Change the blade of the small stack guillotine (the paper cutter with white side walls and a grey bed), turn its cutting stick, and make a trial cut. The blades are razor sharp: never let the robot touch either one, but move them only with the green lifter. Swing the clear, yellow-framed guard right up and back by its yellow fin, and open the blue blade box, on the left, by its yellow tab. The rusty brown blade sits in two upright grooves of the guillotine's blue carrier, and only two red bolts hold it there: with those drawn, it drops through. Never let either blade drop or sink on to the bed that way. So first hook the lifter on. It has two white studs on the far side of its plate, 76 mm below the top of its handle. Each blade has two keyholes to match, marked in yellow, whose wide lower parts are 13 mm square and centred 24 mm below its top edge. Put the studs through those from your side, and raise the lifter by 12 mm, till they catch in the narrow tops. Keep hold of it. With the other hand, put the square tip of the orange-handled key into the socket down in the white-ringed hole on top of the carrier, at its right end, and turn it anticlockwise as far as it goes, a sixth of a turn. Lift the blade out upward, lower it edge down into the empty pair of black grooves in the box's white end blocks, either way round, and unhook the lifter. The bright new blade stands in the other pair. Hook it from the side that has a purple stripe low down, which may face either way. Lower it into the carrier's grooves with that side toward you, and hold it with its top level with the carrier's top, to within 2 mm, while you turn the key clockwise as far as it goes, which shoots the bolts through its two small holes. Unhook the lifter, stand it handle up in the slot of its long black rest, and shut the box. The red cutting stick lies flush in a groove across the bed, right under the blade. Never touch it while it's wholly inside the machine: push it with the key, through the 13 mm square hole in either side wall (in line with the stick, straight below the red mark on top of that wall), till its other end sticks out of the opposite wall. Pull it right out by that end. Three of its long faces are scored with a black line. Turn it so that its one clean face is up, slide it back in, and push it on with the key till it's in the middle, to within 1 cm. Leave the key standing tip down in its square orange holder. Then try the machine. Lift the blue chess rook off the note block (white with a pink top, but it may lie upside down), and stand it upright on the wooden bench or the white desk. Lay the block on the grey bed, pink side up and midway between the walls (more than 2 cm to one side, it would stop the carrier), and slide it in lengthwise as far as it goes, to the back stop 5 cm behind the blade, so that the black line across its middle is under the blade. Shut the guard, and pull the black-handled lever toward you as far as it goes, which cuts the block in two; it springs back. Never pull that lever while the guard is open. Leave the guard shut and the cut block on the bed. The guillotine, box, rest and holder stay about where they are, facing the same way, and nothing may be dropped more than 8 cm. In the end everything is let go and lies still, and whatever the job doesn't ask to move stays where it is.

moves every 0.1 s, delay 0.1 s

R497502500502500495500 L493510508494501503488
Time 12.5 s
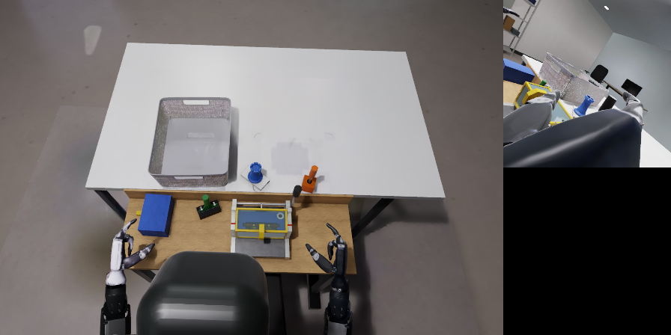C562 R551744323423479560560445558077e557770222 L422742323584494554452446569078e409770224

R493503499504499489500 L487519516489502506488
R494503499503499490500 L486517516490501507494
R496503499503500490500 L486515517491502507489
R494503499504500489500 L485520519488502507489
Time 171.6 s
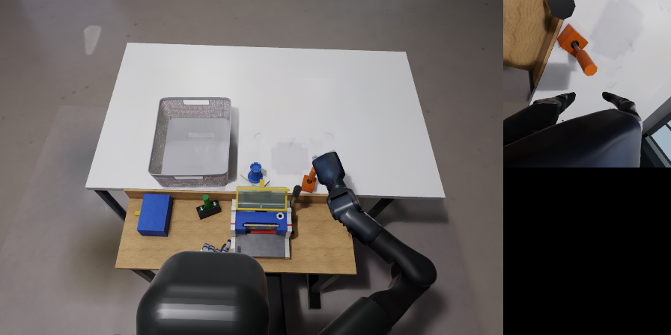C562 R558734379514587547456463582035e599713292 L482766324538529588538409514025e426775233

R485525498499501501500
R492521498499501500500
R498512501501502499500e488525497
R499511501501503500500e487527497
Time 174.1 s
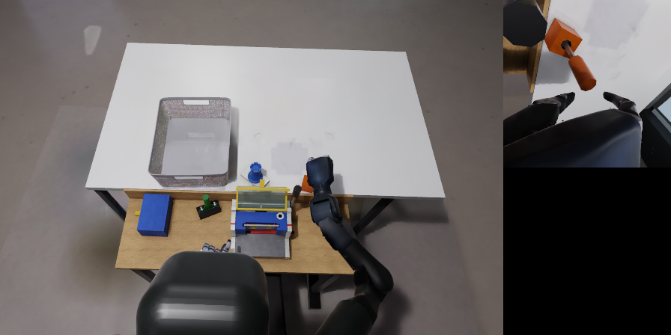C562 R556747382522583550464459584036e585739291 L482766324538529588538409514025e426775233

R497510503e486516496
R499508504501500500500e484518496
R495513502
R493515501
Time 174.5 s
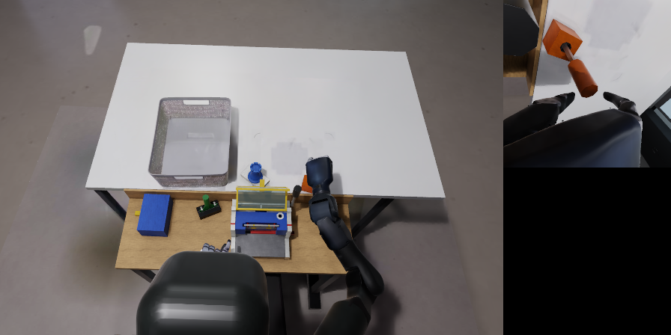C562 R557750384523583550465459584036e581744290 L482766324538529588538409514025e426775233

R497507502
R498503501e489510498
R498500501e490509498
R495504499499500501484
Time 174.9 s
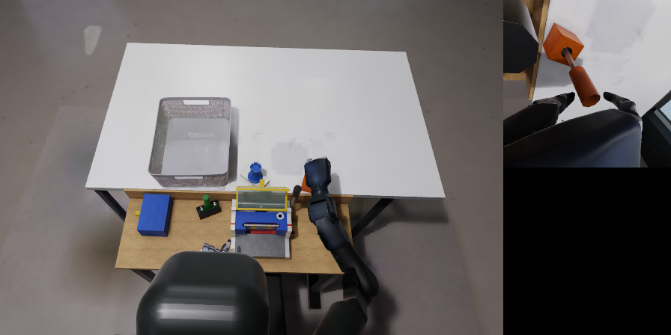C562 R557752384522583551465458584036e578747290 L482766324538529588538409514025e426775233

R495504499499500501484
R498502500500500500492
hold
hold
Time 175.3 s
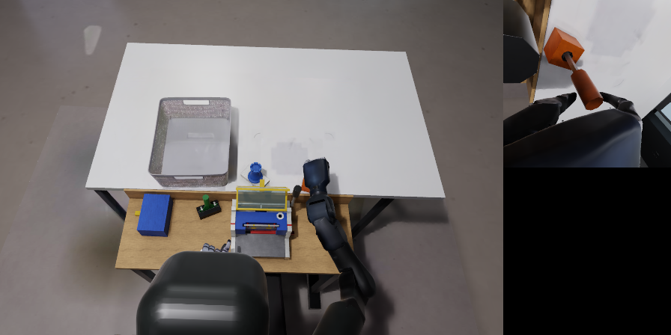C562 R555753384522584550465459584027e577748289 L482766324538529588538409514025e426775233

hold
R500499500500500500476
R500499500500500500476
R500500500500500500481
R500500500500500500481
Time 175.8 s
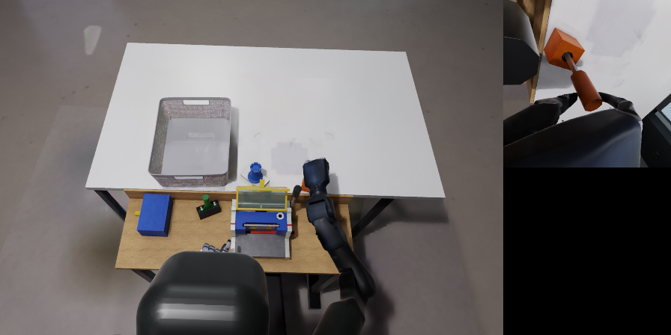C562 R555753384522584550465459584024e576748290 L482766324538529588538409514025e426775233

R500500500500500500481
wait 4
R500491500
R500482500
R500477500
R499472502e497495508
R503464498501500504490e498493509
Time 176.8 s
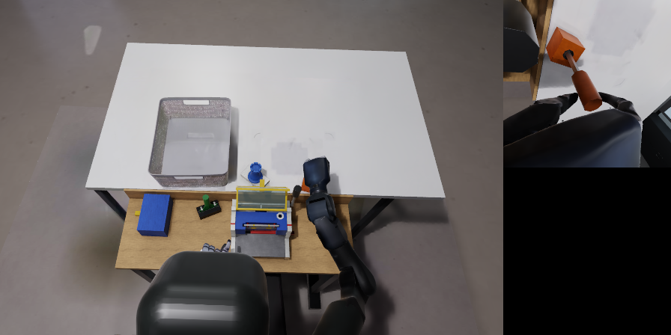C562 R555749383522585548465461585024e577746291 L482766324538529588538409514025e426775233

R504462494499502507490
R508477488497503511490
R514491484495505515490
R521503481493507516490
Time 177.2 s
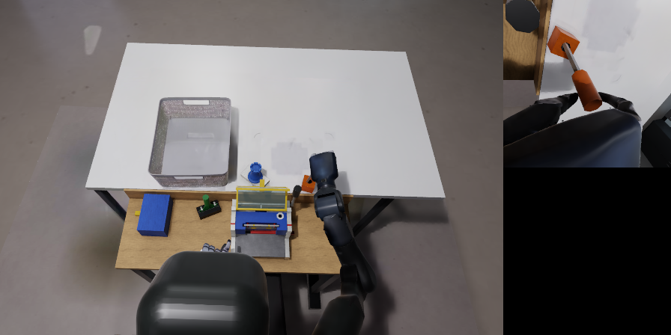C562 R557739380512588545473459587024e577744293 L482766324538529588538409514025e426775233

R521509479492507516490
R520509479493507516490e501511487
R520510479493507516490e500511487
R515514479492507517490
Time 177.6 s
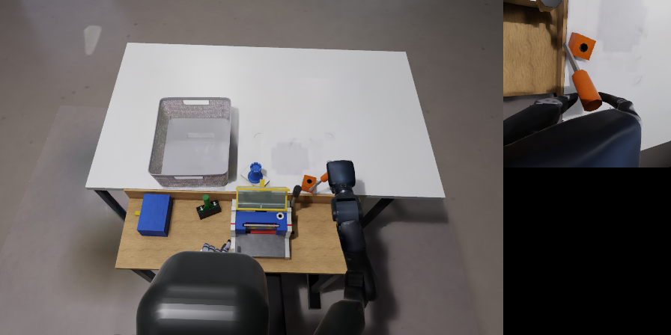C562 R566740373495593537492463592024e579746288 L482766324538529588538409514025e426775233

R511518479491506517490
R512521479492507517490
R511525479492507517490
R510531479492506518490
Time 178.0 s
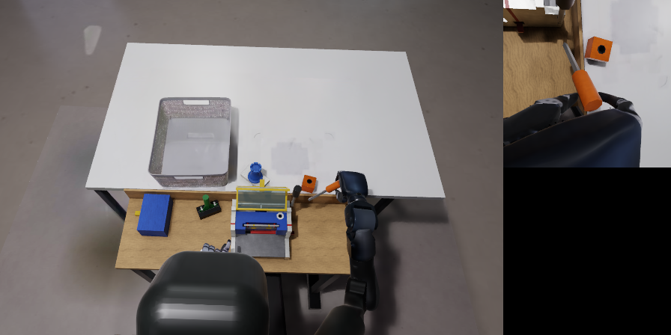C562 R571746365475592530509472596024e580750283 L482766324538529588538409514025e426775233

R509533479492506518490
R509535478491507517490
R508535478491507518490e490517480
R508534478491507518490e490516480
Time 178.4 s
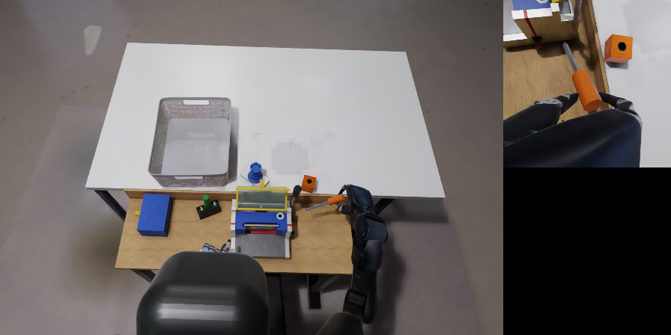C562 R574756357456586525522483596024e578756276 L482766324538529588538409514025e426775233

R505536478491506518490
R504535479491506518490
R507535479491507518490
R506536481491507518490
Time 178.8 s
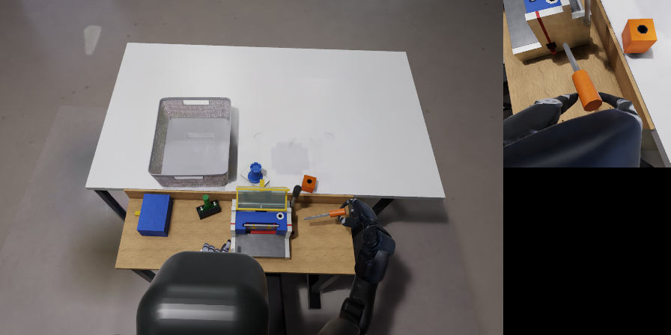C562 R577767350438575522533500594024e575761269 L482766324538529588538409514025e426775233

R505537483491507518490
R502536486492506518490
R501532489494505515490e499504488
R500526492495504511490e501502490
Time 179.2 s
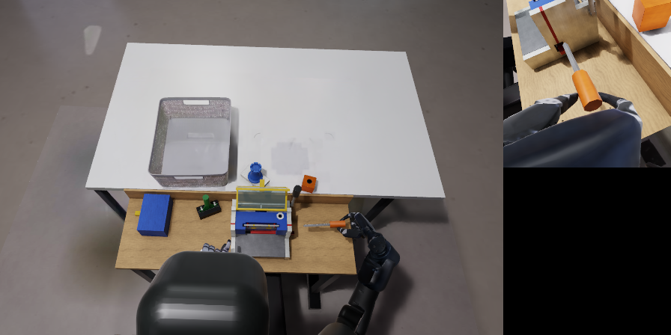C562 R579780344423560522539517590024e573763264 L482766324538529588538409514025e426775233

R500522493495503507490
R498517495497503506490
R496512496498502505490
R495510497499501504490
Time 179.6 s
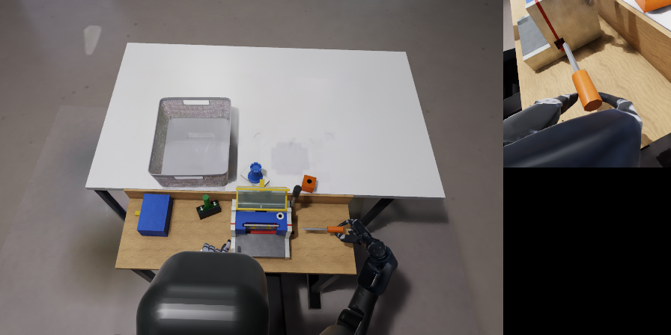C562 R578788342418553522540526588024e572764262 L482766324538529588538409514025e426775233

R496508498499501503490
R497506499
R496505499
R495504499e501501495
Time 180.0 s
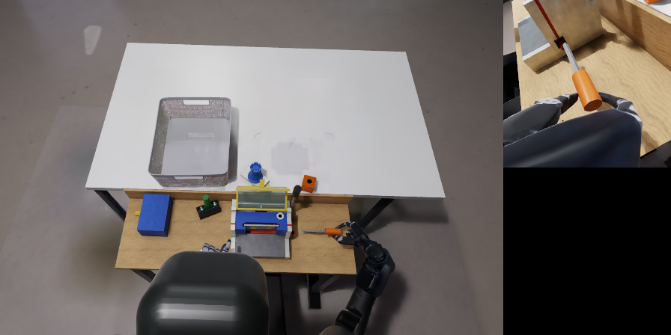C562 R577791341417551522540529587024e571765261 L482766324538529588538409514025e426775233

R493504499e500501495
R496504498
hold
hold
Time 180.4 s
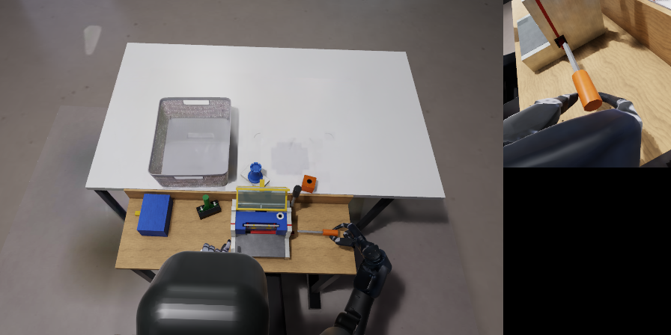C562 R575793341417550522540529587024e571766260 L482766324538529588538409514025e426775233

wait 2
R499502501501498501490
R498505502500497501490
R499508502500497501490
R500504502
